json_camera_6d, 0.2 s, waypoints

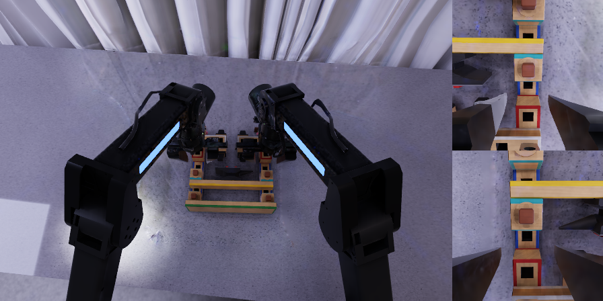R 110 30 709, 2 50 86, -100 -2 3, 59. L -80 26 714, 2 50 87, -100 -1 3, 53. Camera 709, -2 -42 -91
{"right": {"position": [0.110, 0.030, 0.709], "rotation": [-0.036, 0.864, -0.503, -0.999, -0.021, 0.034], "gripper": 0.059}, "left": {"position": [-0.080, 0.026, 0.714], "rotation": [-0.024, 0.866, -0.500, -1.000, -0.013, 0.025], "gripper": 0.053}}

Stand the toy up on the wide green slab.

{"right": {"position": [0.110, 0.035, 0.719], "rotation": [-0.036, 0.862, -0.506, -0.999, -0.021, 0.035], "gripper": 0.059}, "left": {"position": [-0.081, 0.030, 0.723], "rotation": [-0.024, 0.865, -0.501, -1.000, -0.014, 0.024], "gripper": 0.052}}
